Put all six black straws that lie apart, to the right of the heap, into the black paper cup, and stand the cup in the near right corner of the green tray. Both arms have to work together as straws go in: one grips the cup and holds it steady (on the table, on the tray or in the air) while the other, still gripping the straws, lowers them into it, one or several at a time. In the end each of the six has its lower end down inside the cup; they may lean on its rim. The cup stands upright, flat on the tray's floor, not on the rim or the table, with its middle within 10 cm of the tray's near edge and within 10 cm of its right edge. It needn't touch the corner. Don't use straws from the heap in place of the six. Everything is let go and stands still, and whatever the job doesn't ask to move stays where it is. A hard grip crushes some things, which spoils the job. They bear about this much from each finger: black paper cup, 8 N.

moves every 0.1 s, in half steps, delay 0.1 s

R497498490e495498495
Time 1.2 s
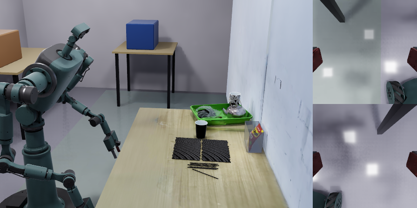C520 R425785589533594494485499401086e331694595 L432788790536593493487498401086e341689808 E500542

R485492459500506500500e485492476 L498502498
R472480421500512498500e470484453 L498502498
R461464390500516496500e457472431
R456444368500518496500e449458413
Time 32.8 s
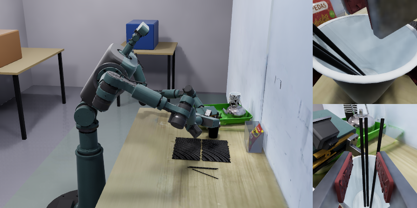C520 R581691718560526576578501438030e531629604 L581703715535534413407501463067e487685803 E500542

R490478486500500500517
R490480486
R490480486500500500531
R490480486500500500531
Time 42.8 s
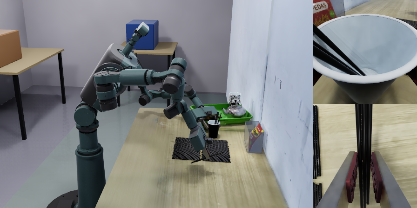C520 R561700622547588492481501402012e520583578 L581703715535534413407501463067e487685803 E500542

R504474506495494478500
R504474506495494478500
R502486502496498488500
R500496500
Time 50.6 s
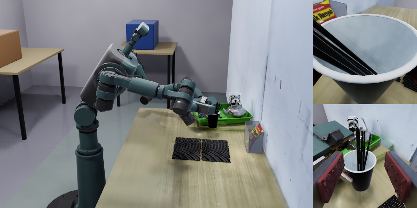C520 R573668707560526576578501438040e530608592 L580689720534534413407500463067e489684807 E500542

R494482492 L500476510
R494480492 L500474510
R496488496 L500482508
R500496498 L500494504
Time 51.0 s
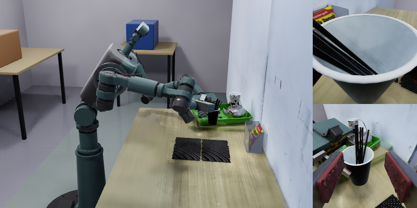C520 R572665706560526576578501438040e529605590 L580684721534534413407500463067e490683808 E500542

hold
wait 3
L503506528500500502500e498498512
L507518598502498506500e491498544
L505516668502498506500e482494575
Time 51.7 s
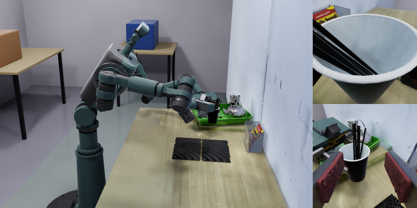C520 R572664705560526575578501437040e529605589 L581684727534535413407499463067e490682812 E500542

L496498696e477488589
L487478680498500496500e476484583
L487476616498500494500e482488554
L495490546e493494520
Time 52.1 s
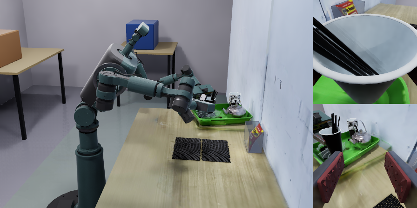C520 R572664705560526575578501437040e529605589 L580682765535535413407500463067e486680827 E500542

L498500508
L500500500
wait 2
L500512500
L500524498
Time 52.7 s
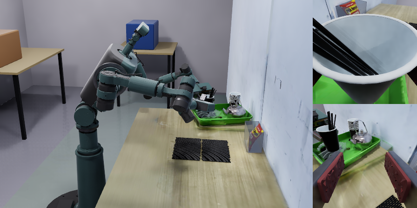C520 R572664706560526576578501438040e530605590 L579682769536535413407501462067e484680830 E500542

L500528498
L500520500
L500520500
L500526500
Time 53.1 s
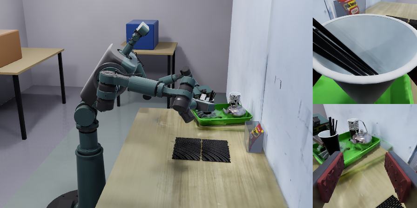C520 R572664706560526576578501438040e530605590 L579687769535535413407501463067e483681829 E500542

L500526500
L500522500
L500518500
L500518500
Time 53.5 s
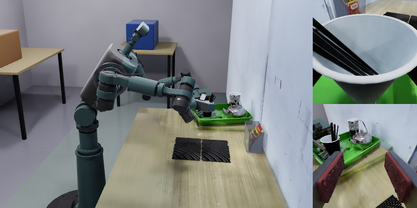C520 R572664706560526576578501438040e530605590 L579693769535535413407501463067e482682828 E500542

L500516500
L500514500
L502514500
L502512500
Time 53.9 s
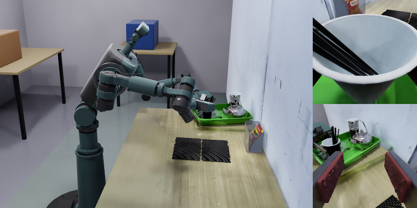C520 R572664706560526576578501438040e530605590 L579696769535535413407501463067e482683827 E500542

L500508498
L500508498
L500510500
L500508500
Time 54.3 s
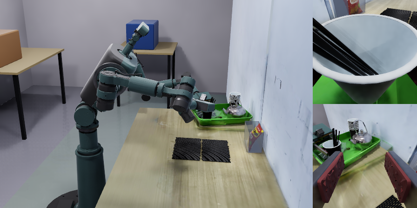C520 R572664706560526576578501438040e530605590 L579698769535535413407501463067e481683827 E500542

L500506500
L500506500
L502506500
L502506500
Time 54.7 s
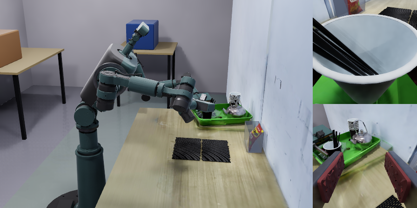C520 R572664706560526576578501438040e530605590 L579700769535535413407501463067e481683827 E500542

L500504500
L500504500
L500504500
L500504500
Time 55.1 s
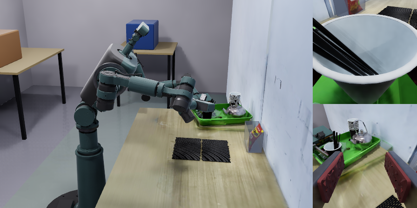C520 R572664706560526576578501438040e530605590 L579701769535535413407501463067e481683826 E500542

L500506500
L502504500
L502504500
L500504498
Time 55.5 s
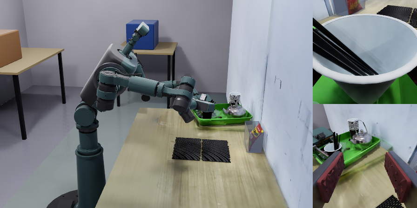C520 R572664706560526576578501438040e530605590 L579702769535535413407500463067e481683826 E500542

L500504500
L500504500
hold
hold
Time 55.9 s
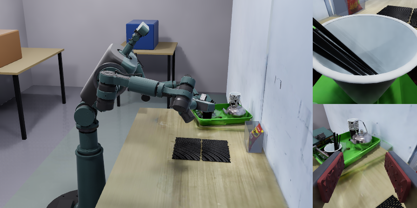C520 R572664706560526576578501438040e530605590 L579702768535535413407501463067e481683826 E500542

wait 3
L500500500500500500519
L500500500500500500519
L500500500500502500507
hold
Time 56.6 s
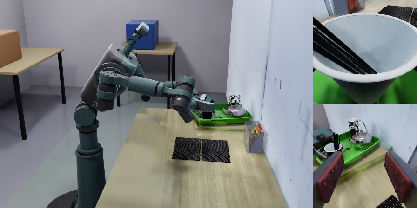C520 R572664706560526576578501438040e530605590 L579703769535535413407500463086e481683826 E500542

hold
hold
L498496510
L493490520
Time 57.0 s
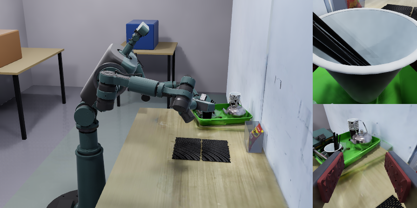C520 R572664706560526576578501438040e530605590 L579703769535535413407500463086e481683826 E500542

L491488524
L491490522
L491488520
L491488522
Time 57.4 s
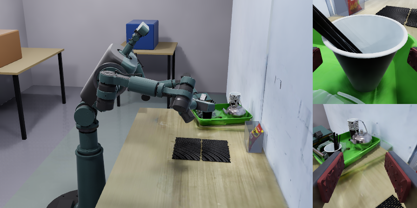C520 R572664706560526576578501438040e530605590 L577700773535535413407500463086e480683829 E500542

L491488522
L491490520
L496494514
L496488512
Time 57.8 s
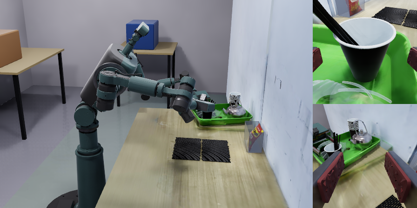C520 R572664706560526576578501438040e530605590 L576698777535535413407500463086e479682831 E500542

L493480516
L493478518
L493480516
L496478512
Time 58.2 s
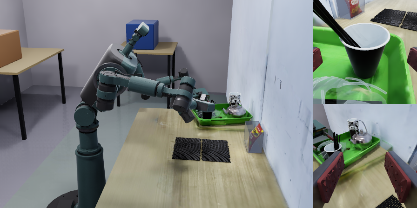C520 R572664706560526576578501438040e530605590 L574694781535535413407500463086e478682834 E500542

L496476510
L496478510
L498488506
hold
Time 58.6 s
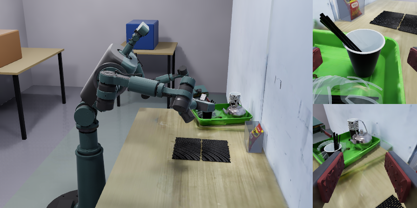C520 R572664706560526576578501438040e530605590 L573690783534535413407500463086e478681836 E500542

hold
hold
hold
hold
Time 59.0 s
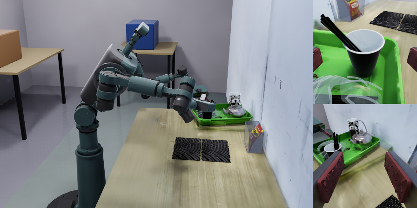C520 R572664706560526576578501438040e530605590 L573690783534535413407500463086e478681836 E500542

hold
hold
hold
hold
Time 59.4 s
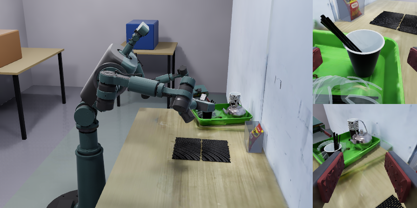C520 R572664706560526576578501438040e530605590 L573690783534535413407500463086e478681836 E500542

hold
hold
hold
hold
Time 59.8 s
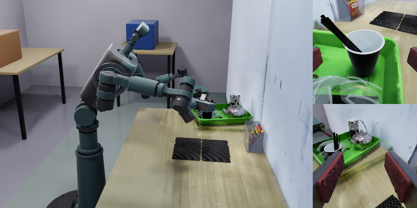C520 R572664706560526576578501438040e530605590 L573690783534535413407500463086e478681836 E500542

done
